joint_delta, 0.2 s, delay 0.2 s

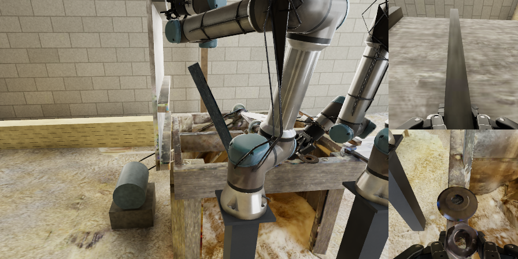R joints -59 -104 -158 16 123 -231, 281 -61 38, 0 64 -77, 100 0 0, 45. L joints -55 -80 -107 8 95 -89, 540 491 657, 77 64 2, 1 2 -100, 37. Camera -599 475 531, 92 -10 -37, -10 -99 0

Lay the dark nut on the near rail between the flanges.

R498475499522501498460 L500500500500500500464
